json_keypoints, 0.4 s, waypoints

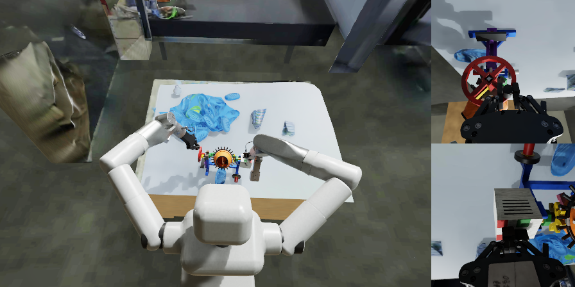R 427 -151 183, 25 6 -97, 0 100 6, 0. L 494 135 177, -5 -50 -86, 99 -11 0, 13. Camera -122 19 1243, 51 1 -86, 3 -100 1
{"right": {"points": [397.7, -158.3, 299.3, 427.5, -161.1, 182.7, 427.5, -141.1, 183.9]}, "left": {"points": [499.8, 195.0, 281.1, 510.2, 133.1, 177.5, 477.1, 136.6, 177.4]}}

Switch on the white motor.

{"right": {"points": [385.5, -162.6, 360.6, 423.4, -161.0, 246.3, 423.6, -141.1, 248.4]}, "left": {"points": [499.3, 194.3, 281.3, 504.2, 132.8, 177.8, 482.3, 135.2, 177.7]}}
